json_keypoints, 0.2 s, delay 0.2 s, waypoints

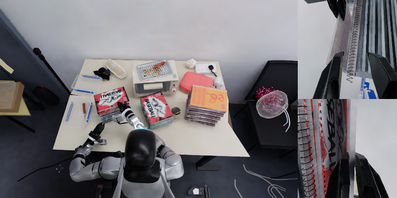R 380 172 154, 73 65 -19, 19 7 98, 5. L 260 265 100, 85 -50 16, 14 -8 -99, 31. Camera -113 -44 1037, 51 3 -86, 4 -100 -2
{"right": {"points": [291.9, 93.1, 176.6, 377.5, 170.8, 141.8, 382.3, 172.4, 166.5]}, "left": {"points": [157.8, 324.4, 80.8, 263.7, 262.9, 74.6, 256.7, 266.8, 124.9]}}

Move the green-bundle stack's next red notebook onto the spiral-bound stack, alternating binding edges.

{"right": {"points": [290.9, 94.7, 178.8, 374.8, 174.8, 146.5, 378.6, 176.3, 166.1]}, "left": {"points": [158.2, 323.9, 80.2, 264.4, 262.6, 73.6, 257.2, 266.7, 124.9]}}
